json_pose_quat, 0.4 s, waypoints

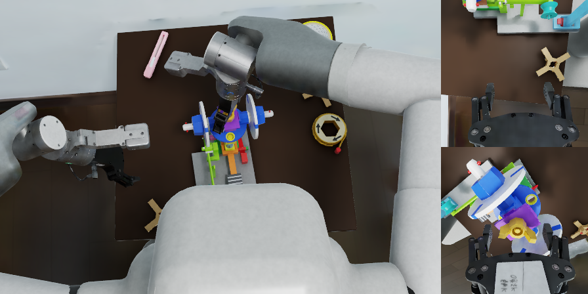R 404 -4 212, -1 3 -100, 88 -47 -2, 69. L 308 201 193, 7 -49 -87, -99 -13 -1, 67. Camera 10 23 1291, 28 -1 -96, -3 -100 0
{"right": {"position": [0.404, -0.004, 0.212], "rotation": [0.014, -0.857, -0.515, -0.004], "gripper": 0.069}, "left": {"position": [0.308, 0.201, 0.193], "rotation": [0.166, 0.725, -0.640, 0.194], "gripper": 0.067}}

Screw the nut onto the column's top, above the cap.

{"right": {"position": [0.404, -0.005, 0.213], "rotation": [0.010, -0.569, -0.822, -0.006], "gripper": 0.070}, "left": {"position": [0.309, 0.201, 0.193], "gripper": 0.068}}
